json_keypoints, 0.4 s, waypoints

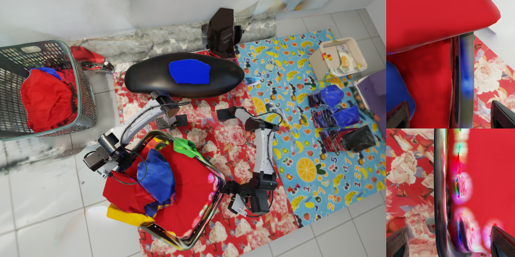R -470 -3 401, -30 47 -83, 68 72 16, 70. L -209 483 399, -33 13 -94, 69 71 -15, 69. Camera -214 241 1160, 15 -16 -98, -17 -98 13
{"right": {"points": [-433.6, -59.1, 500.8, -500.2, -34.9, 394.0, -439.1, 29.3, 408.2]}, "left": {"points": [-169.1, 468.1, 511.3, -177.8, 514.9, 392.4, -239.4, 451.4, 405.5]}}

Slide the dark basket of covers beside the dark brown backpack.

{"right": {"points": [-442.8, -53.4, 423.9, -505.9, -25.7, 317.7, -450.5, 31.1, 330.0]}, "left": {"points": [-164.8, 471.7, 441.9, -175.7, 515.7, 323.8, -231.6, 459.9, 335.1]}}
